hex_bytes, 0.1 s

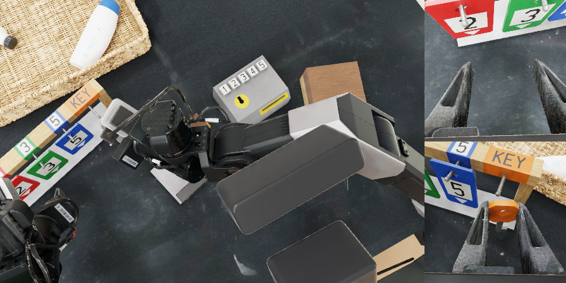R -169 673 178, -78 43 46, 49 -3 87, 30. L -285 694 38, -31 79 53, 82 -6 57, 61. Camera 817, 0 98 21, 100 0 0

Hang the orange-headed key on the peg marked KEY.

7F67EA81E7A7816825FFF8008008008008008005CC
